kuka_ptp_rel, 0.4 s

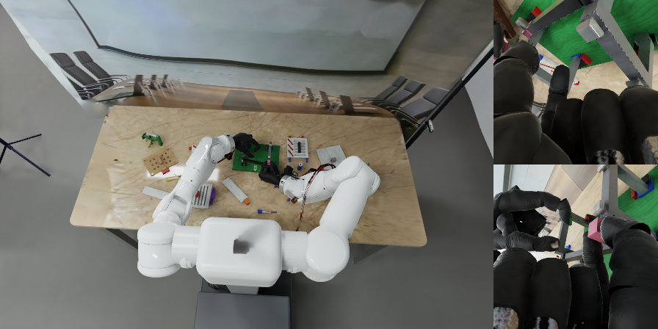R joints -4 -61 -62 -89 -119 37 20, 492 -90 89, 87 -3 -49, -2 -100 3, 10, tips 14 -135 183, 14 -155 183, -3 -130 114, 11 -124 105, 25 -126 96. L joints 55 -78 -57 -64 47 -22 -29, 530 -24 106, -36 -59 -72, 92 -36 -17, 25, tips -14 140 200, -14 163 188, -25 138 99, -4 131 97, 12 130 94. Camera -166 -34 1308, 47 3 -88, 5 -100 -1

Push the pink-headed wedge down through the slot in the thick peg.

R: PTP_REL {A1 -0.02, A2 -0.02, A3 -0.03, A4 0.03, A5 -0.08, A6 0.03, A7 0.05}
R: GRIP(0.0)
L: PTP_REL {A1 0.06, A2 -0.02, A3 -0.05, A4 0.00, A5 0.06, A6 -0.01, A7 0.02}
L: GRIP(27.6)
